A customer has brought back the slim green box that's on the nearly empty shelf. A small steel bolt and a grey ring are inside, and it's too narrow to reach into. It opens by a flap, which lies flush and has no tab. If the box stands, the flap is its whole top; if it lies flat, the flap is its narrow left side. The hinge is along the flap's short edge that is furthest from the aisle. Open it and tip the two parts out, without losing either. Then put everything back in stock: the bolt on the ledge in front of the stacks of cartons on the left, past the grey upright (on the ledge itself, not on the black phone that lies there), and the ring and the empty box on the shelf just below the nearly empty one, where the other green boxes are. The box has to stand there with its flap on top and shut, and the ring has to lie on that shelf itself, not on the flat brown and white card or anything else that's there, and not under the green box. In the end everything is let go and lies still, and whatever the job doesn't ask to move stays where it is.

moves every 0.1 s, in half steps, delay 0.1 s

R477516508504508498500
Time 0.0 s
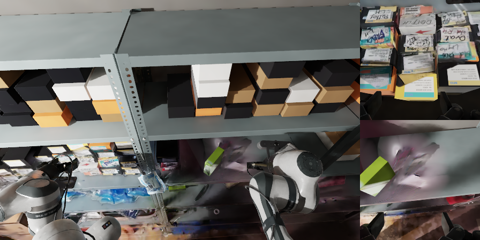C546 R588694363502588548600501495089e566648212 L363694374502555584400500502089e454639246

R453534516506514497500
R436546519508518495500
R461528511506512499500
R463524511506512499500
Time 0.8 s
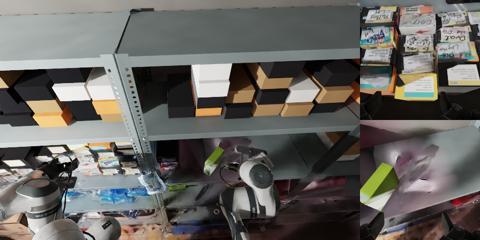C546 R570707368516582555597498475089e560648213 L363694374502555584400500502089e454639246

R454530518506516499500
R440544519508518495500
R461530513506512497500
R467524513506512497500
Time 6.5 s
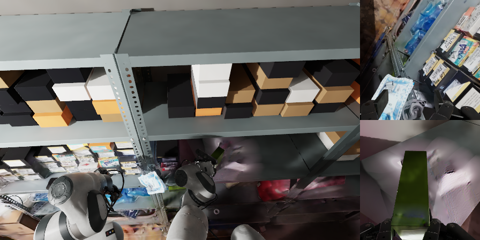C546 R540744394548567557577500436043e511646255 L427696344506589546439466572073e459695215

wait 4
R500490500 L530502497496506506500
R500480500 L559502491491512511500
R500474500 L573502488489514515500e446476471
R504462500499496508490 L569502494491512511500e440458471
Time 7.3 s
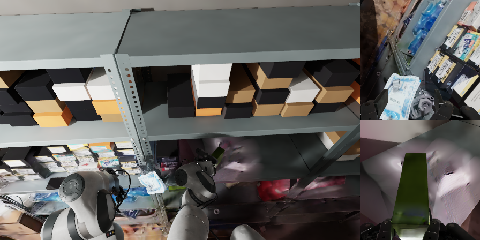C546 R540741394548567557576500435043e513644254 L435696342503590543446466577073e456694213

R508450503501492516490 L570504500491512509500
R512444501498488524490 L570504502491512511500
R508466499499492514490 L542502503493506509500e476456496
R506476499499494514490 L544502506493504507500e470446498
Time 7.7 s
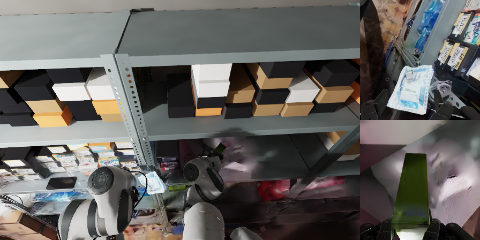C546 R541732394537572558579509439043e523637252 L449697341500593537455467583073e447687209

R506476502503492516490 L558504503494510505500
R512472503500490522490 L576504500493510509500
R510482501499492516490 L548502506495506508500
R506488502501492514490 L547504510493506507500e501452516
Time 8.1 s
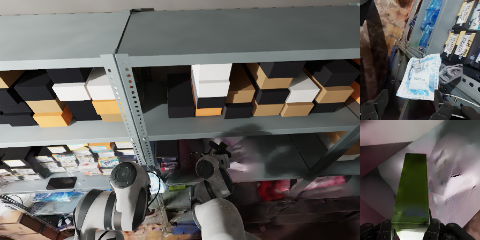C546 R544728394524577559580519443043e535629253 L462697342497594534463468587073e442677210

R506492502502492518490 L558504507491510507500e493440517
R514498503502490522490 L576502504491512509500
R508496505501492514490 L548500504495506508500
R504492504501492514490 L545504510500504506500
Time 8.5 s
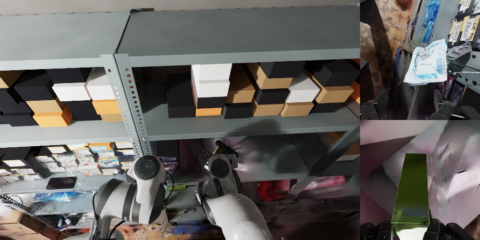C546 R546729394512579560580528447043e546624255 L473698343495595530470470591073e443669213

R506490502502492518490 L559508509500508506500
R514494505502490524490 L573510510499510508500
R512496505503494514490 L547504510498506504500
R504492504503492514490 L545506514502504502500
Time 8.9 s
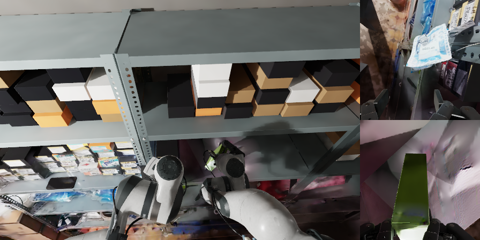C546 R548729395499580560578538451043e559621259 L485699344492595530476469592073e446666216

R506488504502492518490 L557512515508506501500
R516494503502490524490 L575518516512508503500
R511492507503494514490 L543512514506504500500
R504490504503492516490 L539510519508504499500
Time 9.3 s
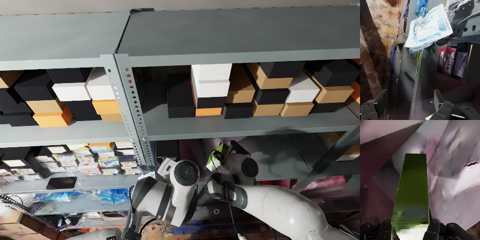C546 R550729395485579560575548455043e577620263 L497701347492593536481463591073e449667217

R506490504502492520490 L552514522516506497500
R516490505502490526490 L570522524522506498500
R512490505503492516490 L539516515512502499500
R506488504503492514490 L537514519512504497500
